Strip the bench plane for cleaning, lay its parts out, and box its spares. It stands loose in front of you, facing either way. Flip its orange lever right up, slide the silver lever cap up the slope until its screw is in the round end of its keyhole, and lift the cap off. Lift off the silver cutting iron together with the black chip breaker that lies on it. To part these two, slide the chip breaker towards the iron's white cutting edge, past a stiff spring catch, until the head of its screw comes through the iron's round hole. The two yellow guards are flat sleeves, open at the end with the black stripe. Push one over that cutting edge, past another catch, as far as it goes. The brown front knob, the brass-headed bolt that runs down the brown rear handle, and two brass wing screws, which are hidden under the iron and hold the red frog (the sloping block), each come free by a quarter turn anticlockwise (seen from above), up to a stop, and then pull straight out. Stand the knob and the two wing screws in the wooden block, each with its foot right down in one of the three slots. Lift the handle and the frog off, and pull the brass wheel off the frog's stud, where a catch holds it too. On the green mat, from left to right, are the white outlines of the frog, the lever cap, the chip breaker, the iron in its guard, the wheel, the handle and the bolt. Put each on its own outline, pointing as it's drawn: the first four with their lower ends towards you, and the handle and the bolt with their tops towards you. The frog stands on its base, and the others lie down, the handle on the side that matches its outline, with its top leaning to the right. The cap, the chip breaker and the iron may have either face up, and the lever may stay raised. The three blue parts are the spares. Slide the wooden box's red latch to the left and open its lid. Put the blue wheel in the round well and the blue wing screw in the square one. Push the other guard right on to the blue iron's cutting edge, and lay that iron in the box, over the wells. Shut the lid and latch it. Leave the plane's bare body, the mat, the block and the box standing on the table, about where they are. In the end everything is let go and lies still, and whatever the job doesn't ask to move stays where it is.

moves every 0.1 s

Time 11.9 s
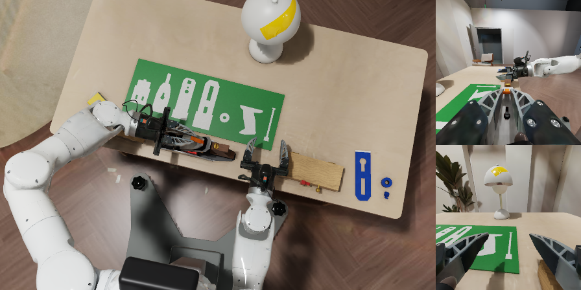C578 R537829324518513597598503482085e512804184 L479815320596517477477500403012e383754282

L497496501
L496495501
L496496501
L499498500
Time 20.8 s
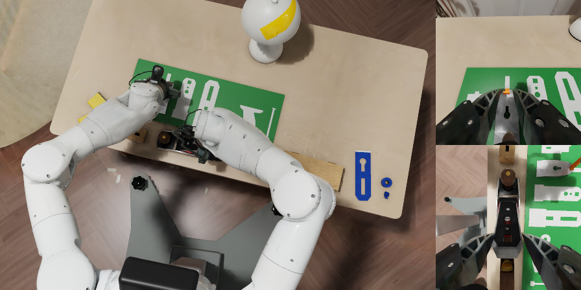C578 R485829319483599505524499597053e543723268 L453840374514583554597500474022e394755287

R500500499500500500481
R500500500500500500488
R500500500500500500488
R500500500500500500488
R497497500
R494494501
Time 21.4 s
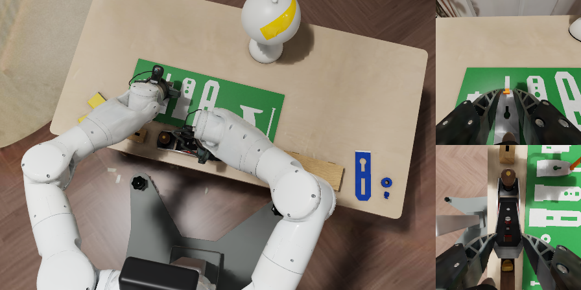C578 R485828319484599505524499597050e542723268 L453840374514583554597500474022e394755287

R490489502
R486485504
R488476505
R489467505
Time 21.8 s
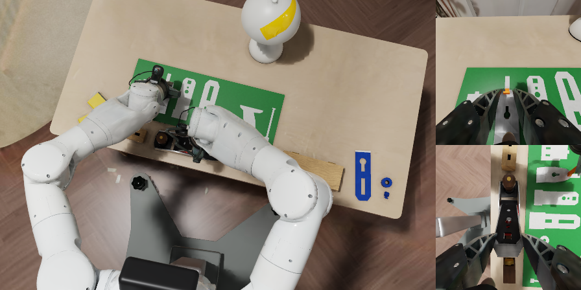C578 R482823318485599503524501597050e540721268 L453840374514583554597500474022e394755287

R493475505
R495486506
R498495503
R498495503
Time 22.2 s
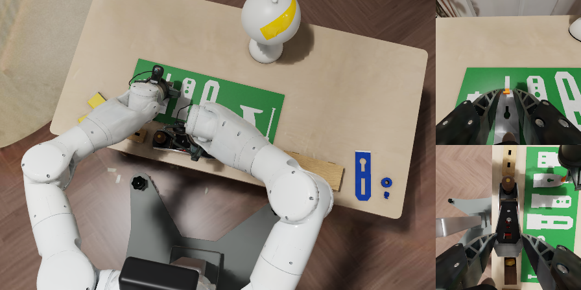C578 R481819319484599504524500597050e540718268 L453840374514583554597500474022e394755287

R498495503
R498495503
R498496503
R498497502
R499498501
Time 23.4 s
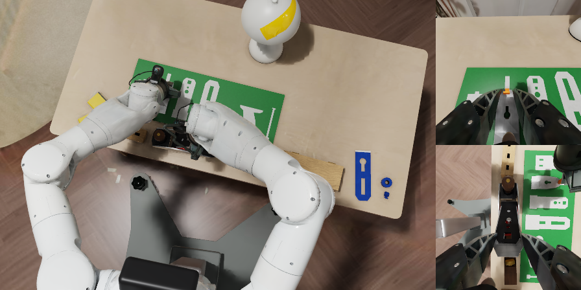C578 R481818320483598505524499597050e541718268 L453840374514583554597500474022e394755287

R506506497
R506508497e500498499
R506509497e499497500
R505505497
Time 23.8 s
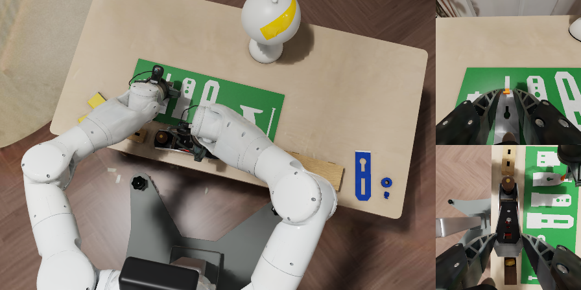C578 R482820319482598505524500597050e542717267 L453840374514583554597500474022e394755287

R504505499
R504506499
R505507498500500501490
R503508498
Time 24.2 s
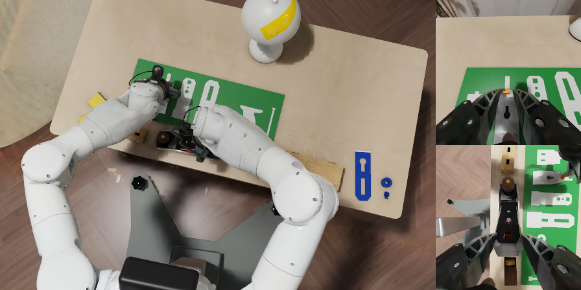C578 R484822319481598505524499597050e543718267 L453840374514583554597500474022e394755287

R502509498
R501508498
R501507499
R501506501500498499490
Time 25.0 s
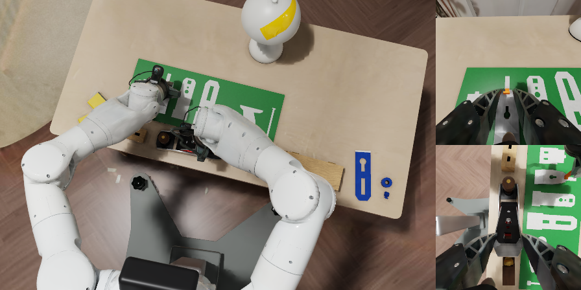C578 R483825320481598505521499598050e541720268 L453840374514583554597500474022e394755287

R502505498
R502505497
R502505497
R502505497
R502504497
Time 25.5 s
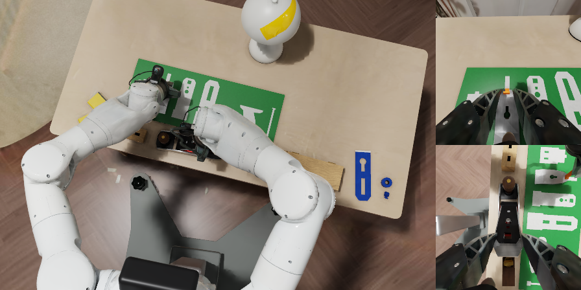C578 R483825320481598505521499598050e541720268 L453840374514583554597500474022e394755287

R502503498
R501502498
R501502498
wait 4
R500500502500499500490
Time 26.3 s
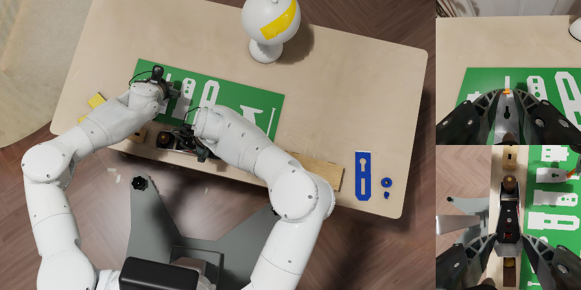C578 R484826319482598504521500598050e541720268 L453840374514583554597500474022e394755287

R500500503500498500490
R499500503
R500500502
hold
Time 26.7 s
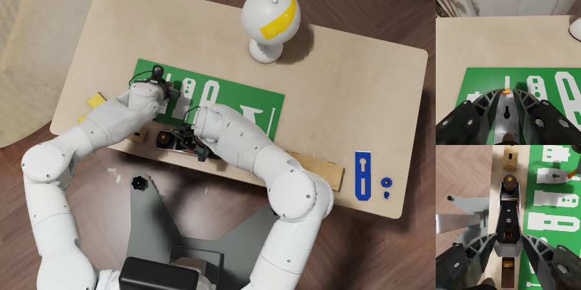C578 R484826320482598504519500598050e540720268 L453840374514583554597500474022e394755287

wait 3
R499499501
R499498501
R498498501
R497497501
R496496501
R496495501
R494494501
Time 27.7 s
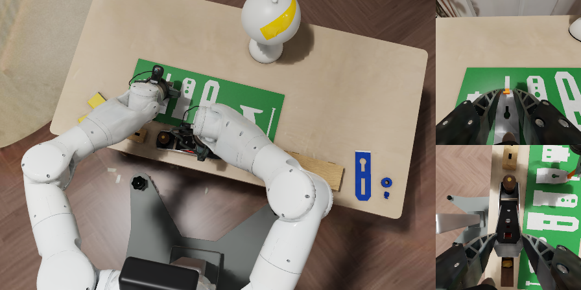C578 R483825320482598504519500598050e540720268 L453840374514583554597500474022e394755287

R493494501
R493494502
R493493502
R492492502
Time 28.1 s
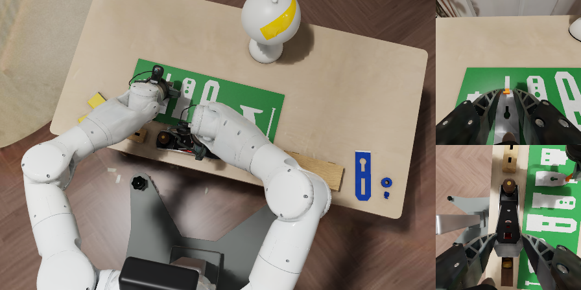C578 R482824321482598504519500598050e539719269 L453840374514583554597500474022e394755287

R492492501
R494494501
R496496501
R497497500
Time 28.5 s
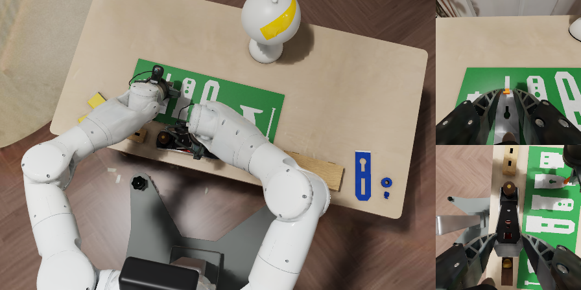C578 R481822321482598504519500598050e538719269 L453840374514583554597500474022e394755287

R497497500
R497498500
R497498500
R498498500
R498499500
hold
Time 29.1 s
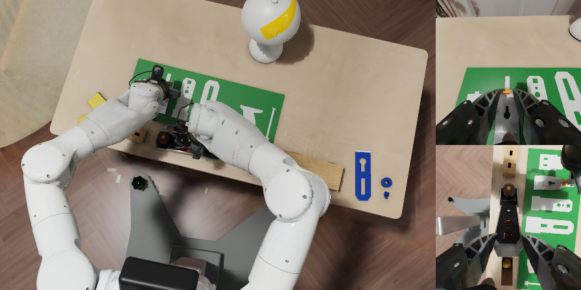C578 R480822321482598504519500598050e538718269 L453840374514583554597500474022e394755287

hold
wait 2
L499488497500500500540
L499476493500500500540
L501467491499503501530
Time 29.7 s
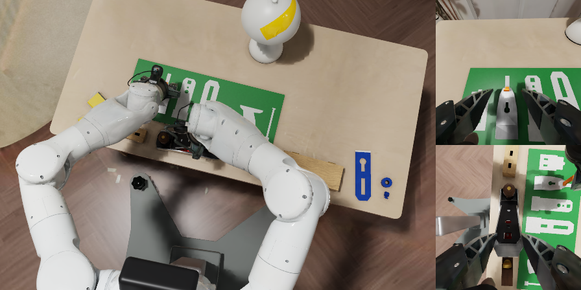C578 R480822321482598504519500598050e538718269 L453835371514584553596501473059e392752287

L504468488498506502511
R500487500 L510464478498510504500
R500474500 L515462468498512506500
R504472500 L518467468498512506500
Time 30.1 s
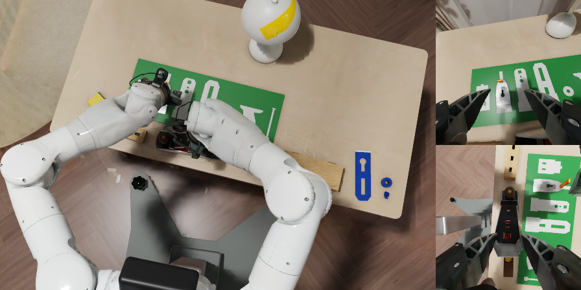C578 R480816320482598503519500598050e539715267 L457821361514587547591507460065e387746286

R509478498 L516475472498511505500e495492499
R512482495 L514479473497510504500e496493499
R508489498 L509487483498506502500
R513492495501500503490 L509487484499507503500
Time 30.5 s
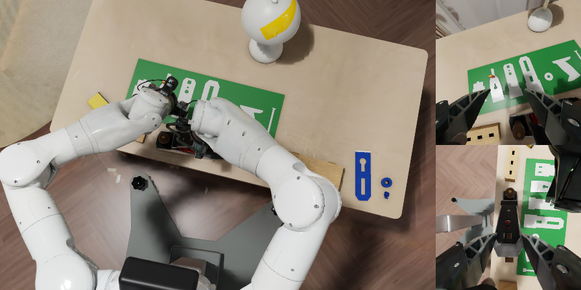C578 R483810319480598504519500598050e543711264 L462814352515589542585510449065e386742286

R520491490501500507490 L511486476498510504500
R523490492502500507490 L514484475498511504500
R520493492502499510490 L513485475497513505500e504480503
R519494491502499514490 L514485473496515505500e506476503
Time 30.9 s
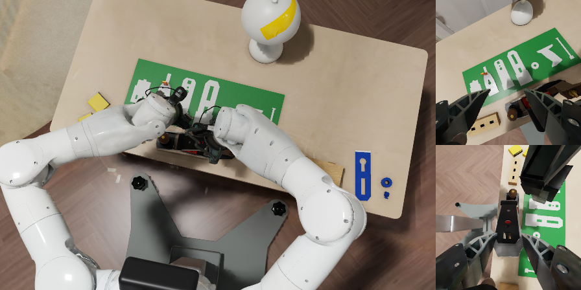C578 R490806315466594506517500598050e555710256 L467809341516592535575512434065e387737287

R517497493501501510490 L511488481498511504500
R516498491502500511490 L511490481498511504500
R518498489503499515490 L513490474496515505500
R525500488502500517490 L516488472496518504500e510472502
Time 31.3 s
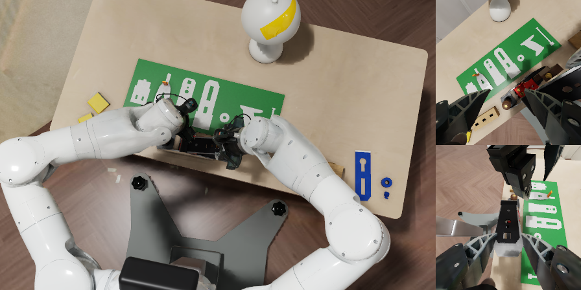C578 R497805312448585509516499599050e568715246 L473805331516595527559512420065e390731288

R524501487502500517490 L515487474497518504500e514456500
R524503488502500517490e528526469 L510488478498518505500
R523504487502500518490e523528472 L509490480497518505500
R523505489503500518490 L509493480496518504500e517465496
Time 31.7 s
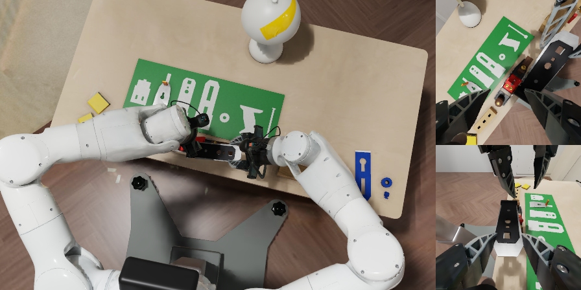C578 R505805307428568511515499599050e578724235 L479801320518597516535509407065e396716287

R524507490503500517490 L509492482497518504500
R520512492502501515490 L507494483497517503500
R515515494501501513490 L508496484497516502500
R509512495500500508490 L505497490498510501500e511481495
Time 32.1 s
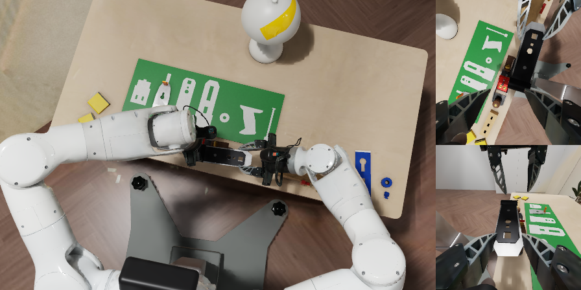C578 R512808304415552513514499599050e581732231 L482799313517598507511505401065e400710286

R505506498 L505498492499509500500e513477493
L502498493499510501500
L502499493498509501500
L503499494499507501500
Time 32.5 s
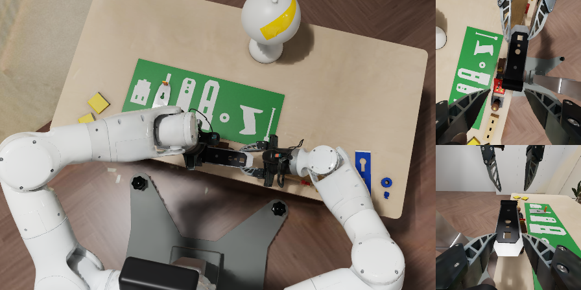C578 R512809303415550513514499599050e581733231 L484799310518598503498503400065e404703285

L502500497500503501500e513482493
L502501497499504500500e515480492
L499502499500507501500
L500504497499508501500
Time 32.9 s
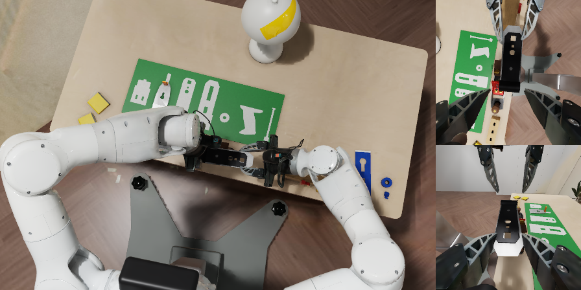C578 R512809303415550513515499599050e581733231 L485799308517598500490501401065e409699283

L502503495498507500500
L501502498499503500500e507494497
Le505494497
hold
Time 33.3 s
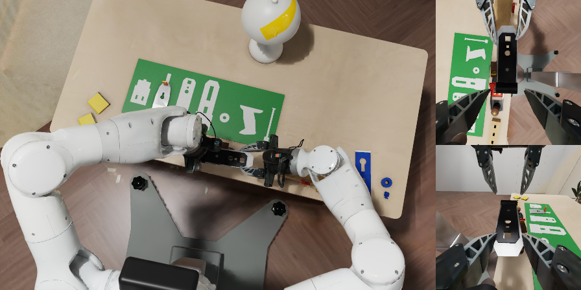C578 R512809303415550513515499599050e581733231 L485800307517598497485500401065e411697282

hold
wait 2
L500506500
L499512500501500499500
L498513498
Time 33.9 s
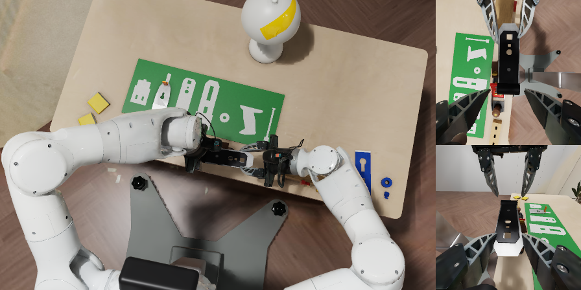C578 R513809303415550513515499599050e581733231 L485802308518598499485502401065e411698283

L499511497
L501509499
L501509499
L501509498
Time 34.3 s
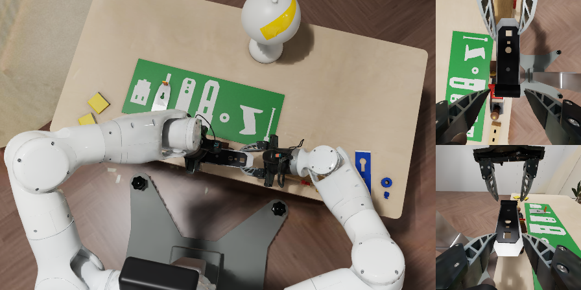C578 R513809303415550513515499599050e581733231 L485806307518598499486502401065e411700284

L501509498e506500501
L501508498e507499501
L500505500
hold
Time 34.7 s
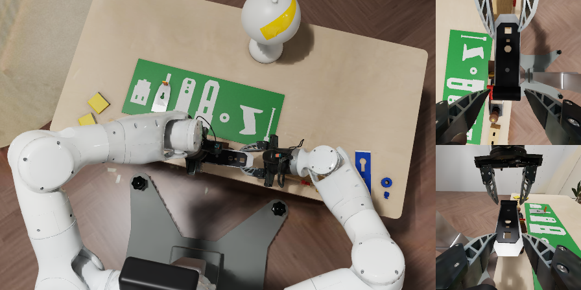C578 R513809303415550513515499599050e581733231 L486808307518598499486501401065e413700285

hold
hold
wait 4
L500500500500500500474
L500500500500500500474
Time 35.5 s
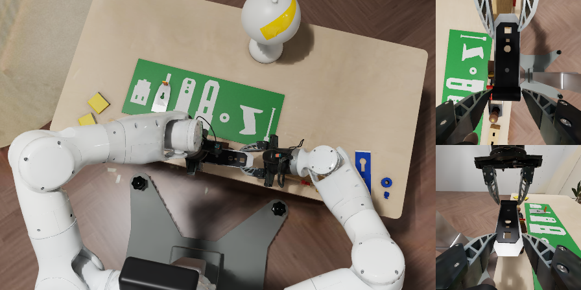C578 R513809303415550513515499599050e581733231 L486808307518598498486501401054e413700285

L500500500500500500485
L500500500500500500488
L500500500500500500488
L500500500500500500488
L497500500
L494500501
L490500501
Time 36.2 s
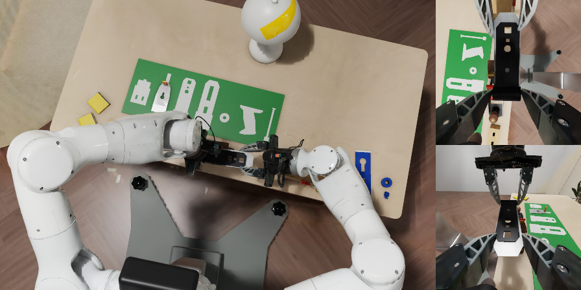C578 R512809303415550513514499599050e581733231 L485808307518598498485501401052e412700284

L488499502
L489499501
L491498501
L493498501
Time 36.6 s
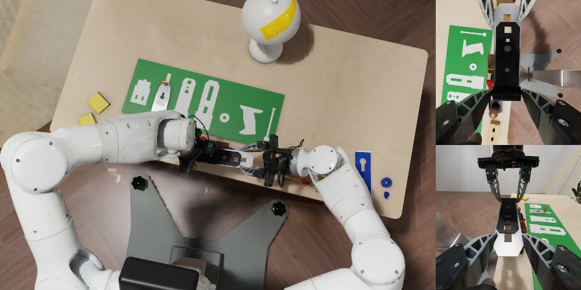C578 R512809303415550513514499599050e581733231 L481808308518598498486501401052e410700284

L494497501
L497496500
L500494500
L501493500
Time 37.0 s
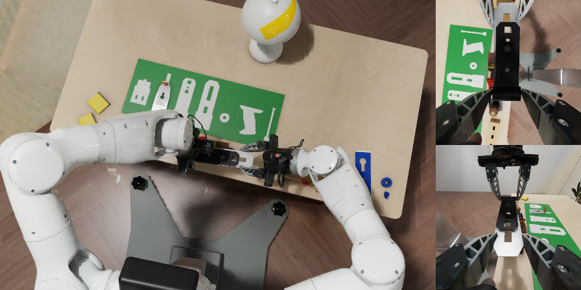C578 R512809303415550513515499599050e581733231 L480807308518598498485501401052e409699283

L502491500
L504488500
L505485500
L503490501
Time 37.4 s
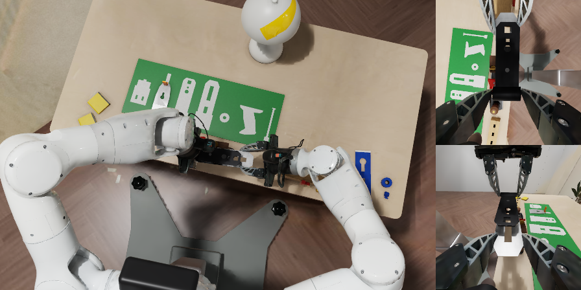C578 R512809303415550513515499599050e581733231 L481803307518598498486501401052e409697282

L502496500
hold
hold
L497491508500496500490
L494483517499492500490
